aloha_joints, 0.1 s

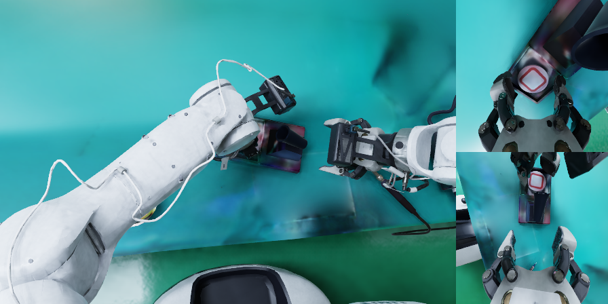R joints 19 -39 -55 -108 -30 -4 2, 387 -133 92, 30 62 -73, 95 -25 18, 80. L joints 32 -72 -16 -73 41 -11 -58, 446 14 24, 17 -29 -94, -90 -43 -3, 78. Camera 181 174 867, 26 -14 -95, -11 -99 11
[0.566, -1.261, -0.272, -1.282, 0.715, -0.199, -1.018, 0.65, 0.327, -0.676, -0.953, -1.883, -0.516, -0.071, 0.033, 0.67]

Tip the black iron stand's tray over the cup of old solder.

[0.558, -1.246, -0.280, -1.315, 0.703, -0.189, -1.045, 0.65, 0.327, -0.676, -0.953, -1.883, -0.516, -0.071, 0.033, 0.68]
